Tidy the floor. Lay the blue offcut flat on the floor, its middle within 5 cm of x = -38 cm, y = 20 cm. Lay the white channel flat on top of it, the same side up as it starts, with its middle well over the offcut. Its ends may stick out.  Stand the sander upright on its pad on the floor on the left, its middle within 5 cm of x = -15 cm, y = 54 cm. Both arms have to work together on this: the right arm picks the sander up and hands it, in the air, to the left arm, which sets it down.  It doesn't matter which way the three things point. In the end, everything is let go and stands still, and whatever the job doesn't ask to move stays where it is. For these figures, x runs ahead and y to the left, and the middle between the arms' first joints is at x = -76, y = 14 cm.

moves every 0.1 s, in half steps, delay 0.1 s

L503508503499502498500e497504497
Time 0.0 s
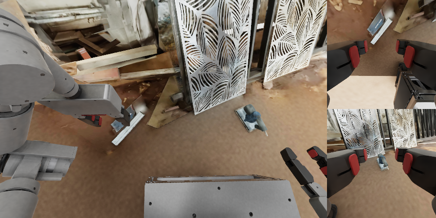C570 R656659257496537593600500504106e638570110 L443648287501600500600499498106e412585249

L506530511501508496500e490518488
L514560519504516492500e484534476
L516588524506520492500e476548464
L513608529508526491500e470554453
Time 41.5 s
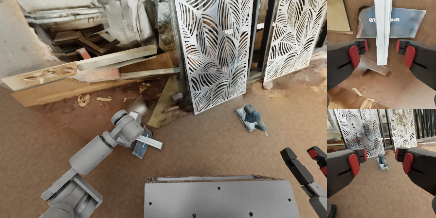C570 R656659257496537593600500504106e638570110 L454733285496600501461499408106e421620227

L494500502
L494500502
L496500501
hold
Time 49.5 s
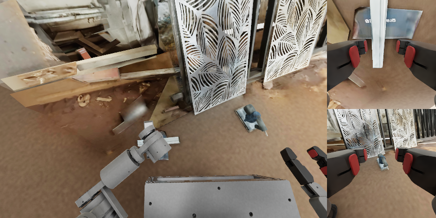C570 R656659257496537593600500504106e638570110 L483734272499600500508501400106e442630218

L504500499500498500500
L504500499500496500500
L504500499
L506500498
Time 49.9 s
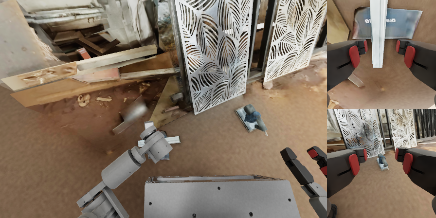C570 R656659257496537593600500504106e638570110 L484734271499600500511501401106e443631218

L504500499500498500500
L504500499500496500500
L506500498
L506500498499496498500
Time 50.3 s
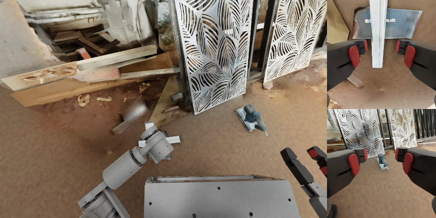C570 R656659257496537593600500504106e638570110 L485734271499600500513501401106e444631218

L504500499
L503500497
L504500499500496500500
L504500499
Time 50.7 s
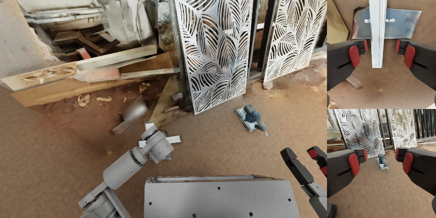C570 R656659257496537593600500504106e638570110 L486734271499600500515500401106e444631217

L504500499
L504500499500498500500
L506500498
L506500498500496500500
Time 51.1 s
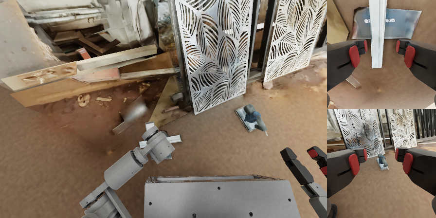C570 R656659257496537593600500504106e638570110 L487734271499600500517500401106e445631217

L504500499
L504500499500496500500
L504500499
L504500499500496500500
